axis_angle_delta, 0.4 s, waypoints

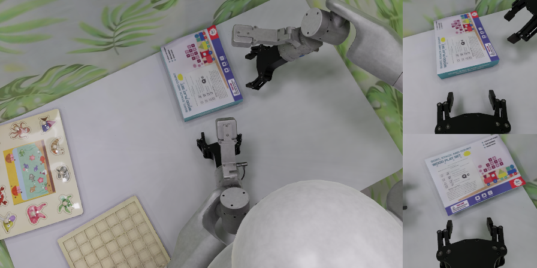R 457 -214 101, 22 45 -87, 90 -44 1, 70. L 348 -68 63, 75 -25 -61, -32 -95 0, 70. Camera 120 92 1124, 23 -11 -97, -44 -90 0

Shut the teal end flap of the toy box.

done
